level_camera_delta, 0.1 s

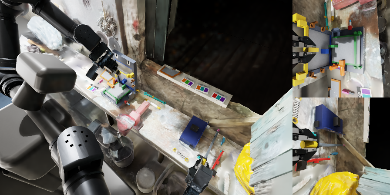R 260 750 224, 54 37 76, 81 1 -59, 18. L -174 634 714, 27 91 30, -76 0 65, 10. Camera 824, 0 77 64, 100 0 0

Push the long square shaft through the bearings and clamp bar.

R500500500500500500483 L503500503500500500490
